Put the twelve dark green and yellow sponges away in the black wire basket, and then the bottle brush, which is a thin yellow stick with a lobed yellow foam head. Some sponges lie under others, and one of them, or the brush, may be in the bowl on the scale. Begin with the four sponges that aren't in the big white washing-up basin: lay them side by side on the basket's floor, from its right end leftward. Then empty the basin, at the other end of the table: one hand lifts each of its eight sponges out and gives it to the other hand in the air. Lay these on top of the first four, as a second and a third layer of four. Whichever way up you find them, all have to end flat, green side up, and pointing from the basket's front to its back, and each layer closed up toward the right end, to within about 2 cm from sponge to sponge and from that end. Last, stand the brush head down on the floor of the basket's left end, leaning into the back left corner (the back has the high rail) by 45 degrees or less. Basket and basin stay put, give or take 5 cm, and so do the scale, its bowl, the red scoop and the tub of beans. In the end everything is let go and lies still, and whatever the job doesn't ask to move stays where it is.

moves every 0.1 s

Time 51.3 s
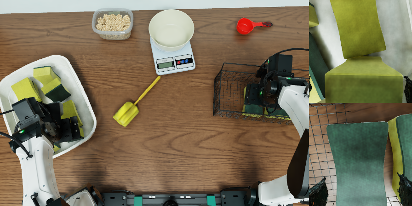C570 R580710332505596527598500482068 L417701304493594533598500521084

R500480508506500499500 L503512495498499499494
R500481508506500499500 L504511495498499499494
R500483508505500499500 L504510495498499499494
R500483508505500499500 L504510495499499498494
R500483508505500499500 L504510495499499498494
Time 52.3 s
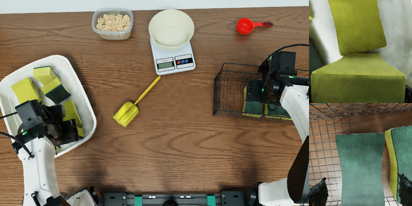C570 R580705334506595531598500483068 L418704302493594532598499522061

L500500500500500500494
L500500500500500500494
L500500500500500500494
L500500500500500500494
L500500500500500500494
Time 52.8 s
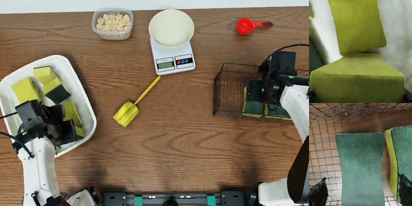C570 R580705334506595531598500483068 L418704302493595532598499522052

L500500500500500500494
L500500500500500500495
R492494497502496500500 L500495500500500500495
R483489493503491500500 L500489500500500500507
R464477484507480499523 L500474500
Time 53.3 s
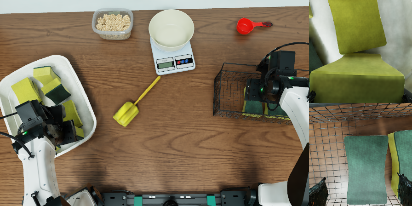C570 R577700335505593536599500487074 L418704302494595530598499522051

R449473474508471498523 L499459503
R438471466508464497511 L496442507504500502500
R435471465508461496500 L495433509505500503500
R435476464508460496500 L500431510504499501500
R434481464508459495500 L506433510502498499500
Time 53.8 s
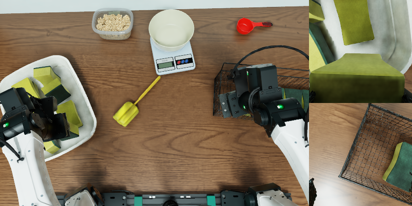C570 R553683325489585551595495530090 L419686301496596528597498522051

R432494462508458494500 L527449511495493492500
R430503462509457494500 L544466514489489486500
R432510463509458493500 L560481515483483480500
R434510465510459493500 L567486515480477477500
R450512472508468493500 L574489516479474474500
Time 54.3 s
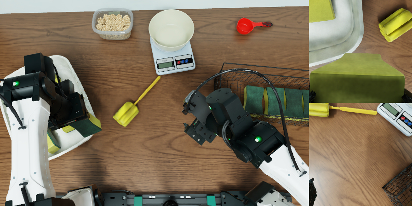C570 R520676309459576550558480579090 L441673305514599505593485534051

R466514480506476493500 L578490516478473472500
R485516490503487494500 L579498515478473471500
R495518495500493495500 L580505514477474471500
R501519498498497495500 L581512512476475470500
R502519498498499496500 L581517512475476470500
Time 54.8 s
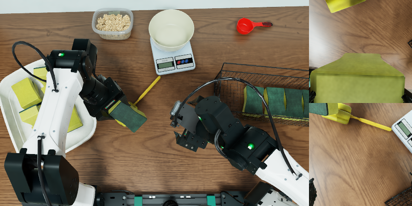C570 R513675305452574548545474586090 L471679312547587488572470563051

R502519499498499496500 L579520506472477470500
R502519498497499496500 L576520503470478470500
R501515499497500497500 L561512500473482475500
R501509499 L546504497476485480500
R501504500 L527496497483490487500
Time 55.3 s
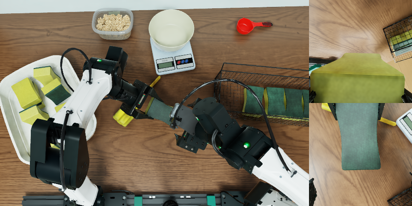C570 R514679305454577545543474587090 L495688316572566481548471583051

L514494496488494491500
L507495497492497494500
L505497498495498496500
L504498498496499496500
L504498498497499497500
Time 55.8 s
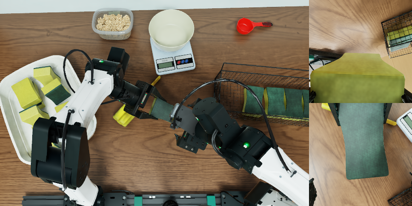C570 R514679305455577545543474587090 L497687315576562480543474586051

L503499499498500497500
L502499499
hold
hold
hold
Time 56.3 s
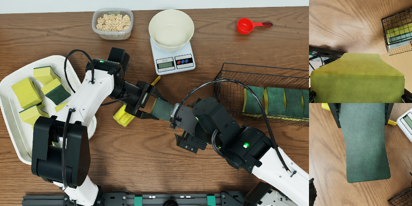C570 R514679305455577545543474587090 L497687315578560479542475587051

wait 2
R496506506501498501500
R493512511501496501500
R488524516500494500500
R485531519499493500500
R485530515498494500500
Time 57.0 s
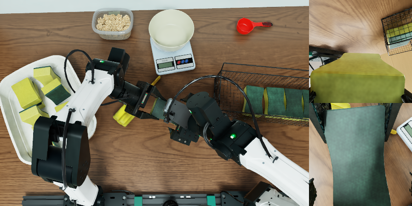C570 R508686312451574546541473587090 L497687315578560479542475587051

R487526509498495500500
R492515504499497500495
R496508501499498500495
R498503499499498500494
R499501499499498500494
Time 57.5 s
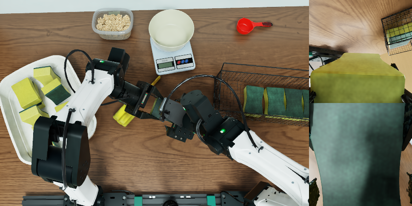C570 R506691314451575544539473588084 L497687315578560479543474587051

R499501498499498500494
R499500498499498501494
R499500498499498501494
R499500499499499500494
R500500500500499500494
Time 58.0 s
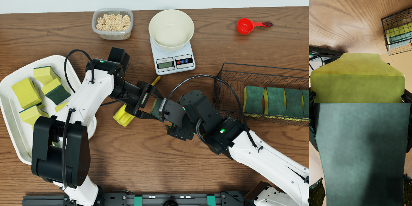C570 R505691314450575543538474589073 L497687315578560479543474587051

R501500500500500500494
R501500500500500500494
R501500500500500500494
R501500500500500500494
R500500500500500500494
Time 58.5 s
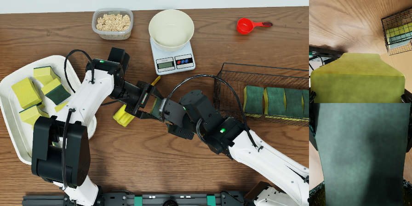C570 R505691314450575543537474589063 L497687315578560479543474587051

R500500500500501500494
R500500500500500500494
R500500500500500500494
R500500500500500500494
R500500500500500500494
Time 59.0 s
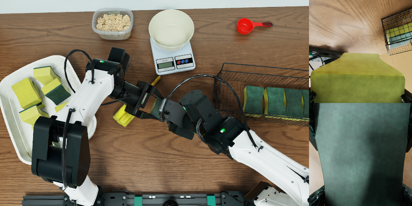C570 R505691314450575543537474589052 L497687315578560479543474587051

R500500500500500500494
R500500500500500500494
R500500500500500500495
R500500500500500500495 L500500501500500500532
R500500500500500500507 L500500501500500500532
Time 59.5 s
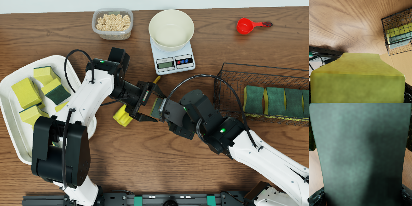C570 R505691314450575543538474589050 L498687315578560479543474587074

L500500501500500500515
hold
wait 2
L493495503
L487490505
R508500501499503500500 L476477510502500501500
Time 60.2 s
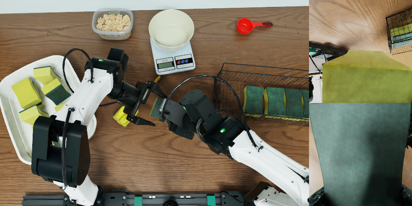C570 R506691314450575543538474589050 L495685313577559476543478587082

R515500501498505500500 L467465517506499501500
R537499503496512500500 L455470523514501506500
R555495505496518500500 L446480525520502511500
R567492508496523501500 L432496526524504518500
R570492508495525502500 L421505526525505524500
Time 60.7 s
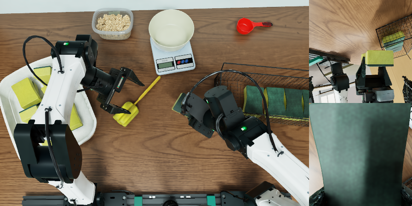C570 R526692316462580547556478580050 L475677321570570488545471584082

R572494507494525502500 L414509525524506529508
R572495507494525502500 L411510523523507532509
R571495507494524502500 L409510523520507534500
R570493508495522501500 L407509523517507535500
R569488511497521500500 L406508525514506536500
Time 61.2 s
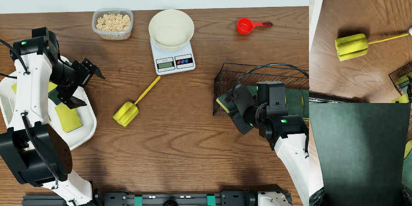C570 R560694318482586547584488553050 L442681330538592506560471574090

R569484515498521500500 L405510524510505537500
R571485516497521499500 L407511522505504537500
R572487515497521499500 L408510520502503537500
R573488515497521498500 L424506515501502530500
R575488514496522498500 L439502510499501524500
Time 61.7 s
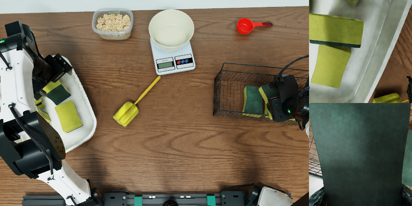C570 R590692322498591542597492522050 L411687338501599511571492570090

R577489513495523497500 L461497505499501516500
R579489513495524496500 L475495505501500511500
R571498510495522496500 L484494503501500507500
R564506509495520496500 L487494503502499505500
R542512505496514497500 L489495503502499504500
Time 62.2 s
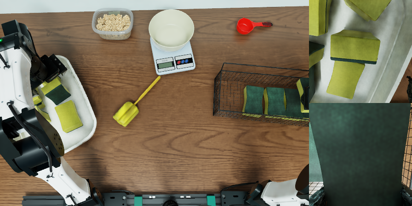C570 R617695326509594532600492495050 L406687338492599509573499569090

R527513505499509496500 L489495503502498504500
R516504505501505496500 L491495503502498503500
R510501502500504497500 L494496502
R506502499499503499500 L497498501
R506502500499503499500
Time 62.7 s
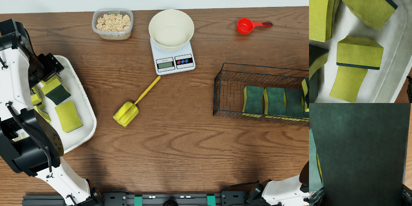C570 R621697327512594533599490492050 L403686339489599511572501569090

R506502500499503499500
R506502500499503499500
R505500500
R504498501
R503497502
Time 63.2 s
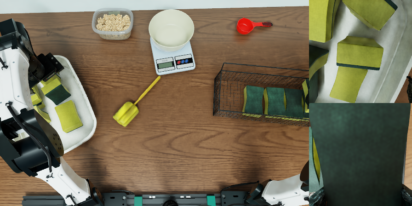C570 R622698327513594531599490490050 L403686339489599511572501569090

R502497502
R502497502
R501497503
R501497502
R501497502
R501498502
R501499501
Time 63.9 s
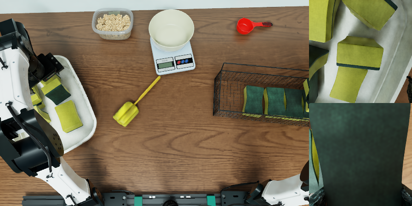C570 R622697327513594532599490489050 L403686339489599511572501570090

R500499501
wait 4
R500511500 L500510501500504500500
R500520500 L499521501500508500500
R498533497 L500538497498510499500
R493544490496500503500 L501550494495512498500
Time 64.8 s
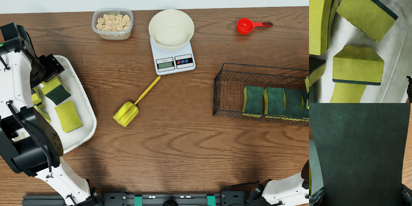C570 R625701330516592536598487488050 L401692342487598515574500567090

R495540487495500503500 L502547495495509498500
R499529487495500503500 L503544495495507497500
R500518489497499502517 L505533494495505497495
R497513491497499502517 L506523493495504497495
R493511491497498502510 L506515494496503497494
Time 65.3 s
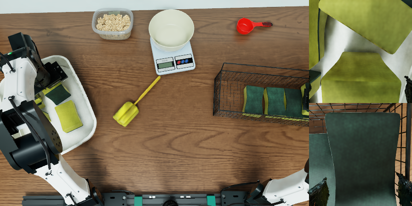C570 R626707329516593534598488487066 L400701342487598515577501563085

R491511491497498502500 L505514494496503497494
R491511491497498502500 L505514494496503497494
R491511491497498502500 L506514494496503497494
R491510492497498502500 L506513494496503497494
R491510492497498502500 L506513494496503497494
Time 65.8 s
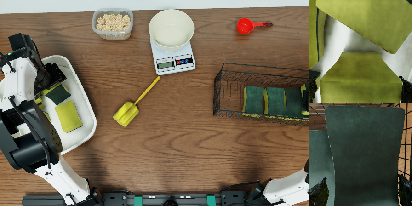C570 R626708329516593533598488488067 L400702342487598514578501563075

R493507494 L505511495497502497494
R495504496 L503507496498501498494
R497501499 L502503498499501499494
L501501499500500500494
L500501499500500500494
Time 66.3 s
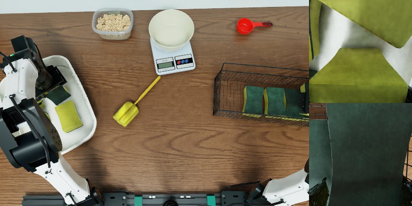C570 R624710327514594531599489489067 L402705340490599512579500561062

L500500500500500500494
L500499500500500500494
L500499500500500500494
L499499500500500500494
L500499500500500500494
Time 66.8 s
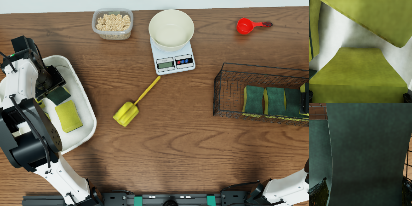C570 R624710327514594531599489489067 L402705340490599512579500561056

L499499500500500500495
R500493500 L499494501500500500495
R500486500 L499488501500500500507
R501472501 L499471502
R504455506503500498500 L498455504
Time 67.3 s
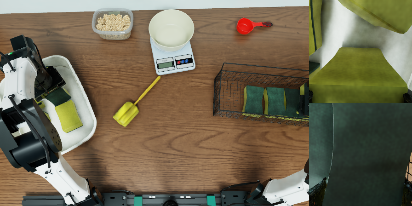C570 R622709324510596526599492490067 L403702338492599508579501561056

R499447513507496496500 L496438509504500502500
R490449514509492496500 L495427511506500503500
R464462513510481498500 L506429510507498500500
R444471514512472500500 L517437508506497496500
R427479512512465501500 L543457504503494486500
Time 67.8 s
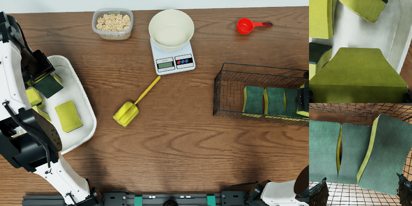C570 R611694327507593537599490508067 L405678338495600508578499562056

R420486508511462503500 L564474506502491479500
R418488508511461503524 L584488505498488472500
R417487508512460503524 L592491503496486469500
R417486508513460503512 L593491502492483468500
R417486507513461504500 L595492498488482468500
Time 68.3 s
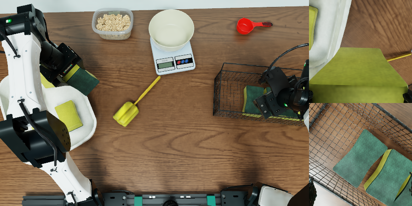C570 R580690328484588545585489551090 L432674339524597505569480570056

R417487506512461504500 L595500496485481468500
R417488505511461504500 L594508494483482467500
R418488504511461504500 L592515493484482467500
R418488503511462504500 L591515492486482467500
R420488504510463504500 L591510488486482467500
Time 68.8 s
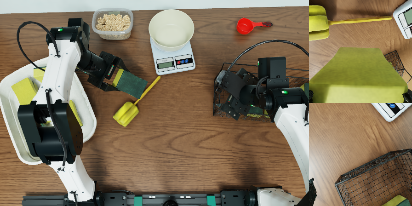C570 R543687329455580539543482588090 L470686339561579498542470585056

R422487506510463504500 L590502486485483467500
R438484509510471504500 L583497485484484469500
R453484509509478504500 L575497483482486471500
R473487508506487504500 L555493482482489477500
R485490508504493503500 L539489482482492483500
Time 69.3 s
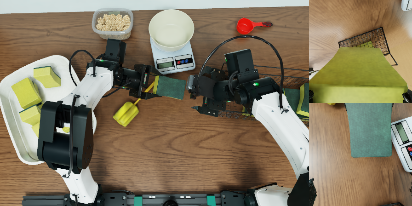C570 R524685329442577528515476596090 L499694338584555504518467593056

R491491508503496503500 L522485487487494489500
R492491508503497502500 L513482491492497493500
R493491508503498502500 L508481493496499495500
R493492507503498502500 L507482495499500496500
R495494505502499502500 L507483495500501496500
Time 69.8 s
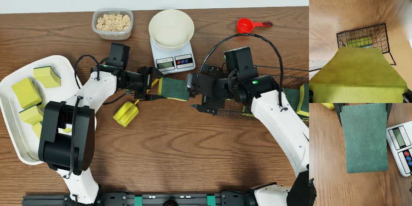C570 R523683330441575528513474596090 L502694337586550503511475596056

R496496503 L507483495501501497500
R498498502 L506486496501501497500
L504492497
L501498498
hold
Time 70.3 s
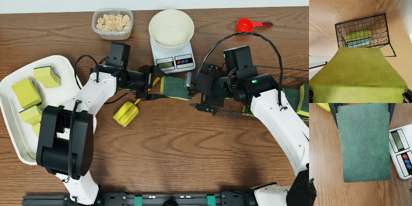C570 R522683331440575528512474596090 L503690335588548503511474596056

hold
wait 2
R494505504499499499500
R489510508
R481520512498499497500
R478527513497500497500
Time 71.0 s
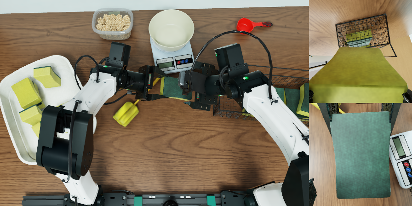C570 R516686333439574526509474596090 L503690335588548503511475596056

R482528512498502497500
R488526509498503497500
R496517505498504497495
R502513501497504497495
R505508501498503497494
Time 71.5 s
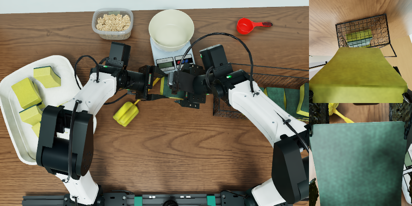C570 R510692336439575525508475596086 L503690335588548503511475596056

R505506501499503497494
R505506501499503497494
R505505501499503497494
R504504500499502498494
R503504499499501499494
